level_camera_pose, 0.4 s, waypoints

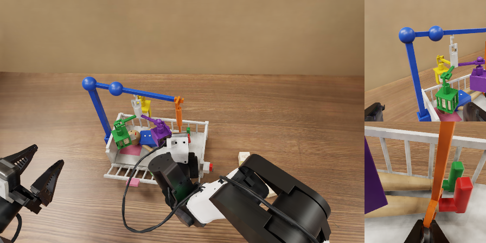R -32 656 399, 0 38 92, 100 -3 1, 6. L -290 455 261, 46 -3 89, 88 16 -45, 59. Camera 703, -3 80 61, 100 4 0
R492664350500538592600497501006 L428614315546497589588516455059

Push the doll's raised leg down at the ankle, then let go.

R491658351499535594600500501000 L428614315546497589588516455060
